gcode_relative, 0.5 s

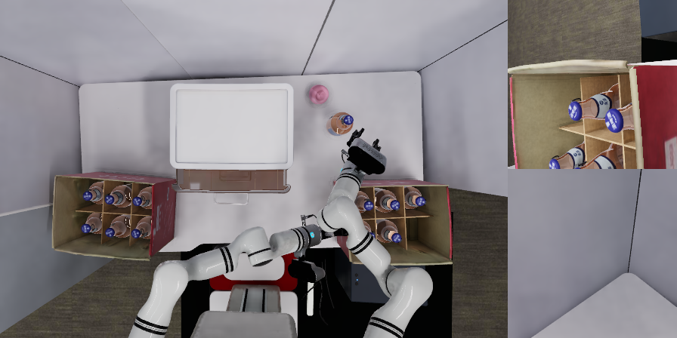R 535 -346 276, 55 -42 -72, -60 -80 0, 45. L 289 -290 260, 5 -77 -64, -3 64 -77, 18. Camera 483 -62 1400, -2 3 -100, -2 -100 -3

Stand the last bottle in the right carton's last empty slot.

T1 G91 G1 X9.6 Y51.9 Z-23.6 A2.5 B4.4 C5.5 S45.4
T2 G91 G1 X0.0 Y0.0 Z0.0 A0.0 B0.0 C0.0 S0.0
